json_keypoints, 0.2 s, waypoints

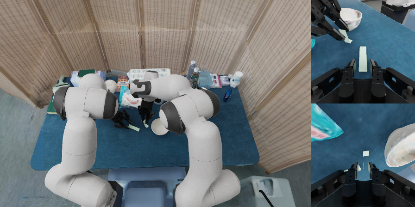R 436 32 55, -53 13 -84, -59 -77 26, 24. L 414 137 23, -31 -76 -57, -93 38 0, 32. Camera -89 -47 1122, 52 1 -85, 3 -100 1
{"right": {"points": [500.3, 16.2, 155.0, 449.4, 48.5, 48.9, 423.5, 14.7, 60.2]}, "left": {"points": [451.3, 228.7, 91.5, 390.1, 147.2, 23.1, 438.1, 127.7, 23.0]}}

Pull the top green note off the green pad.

{"right": {"points": [499.5, 16.1, 155.8, 448.7, 48.4, 49.8, 422.8, 14.8, 61.0]}, "left": {"points": [449.5, 229.5, 92.3, 389.5, 147.6, 23.4, 437.4, 128.5, 23.7]}}
